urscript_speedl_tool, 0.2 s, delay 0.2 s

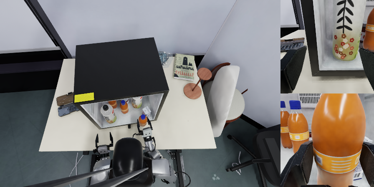R 16 878 262, -27 -11 96, 96 -1 27, 55. L -222 904 174, -14 -11 98, 99 8 15, 71. Camera 1031, 0 89 45, 100 0 0

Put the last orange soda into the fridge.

speedl(in_tool([-0.034, -0.060, 0.149, 0.06, -0.01, 0.00]), a=5) # right
rq_move(213) # right
speedl(in_tool([0.000, 0.000, 0.000, 0.00, 0.00, 0.00]), a=5) # left
rq_move(37) # left
